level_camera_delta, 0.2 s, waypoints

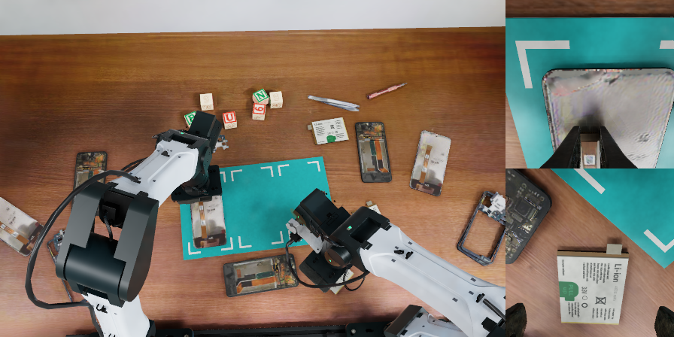R 163 847 123, 0 100 0, 69 0 72, 82. L -105 887 268, 0 100 -3, 99 1 14, 11. Camera 907, 1 94 35, 100 -1 0

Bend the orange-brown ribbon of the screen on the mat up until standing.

R500500500500500500499 L507475510506501498495
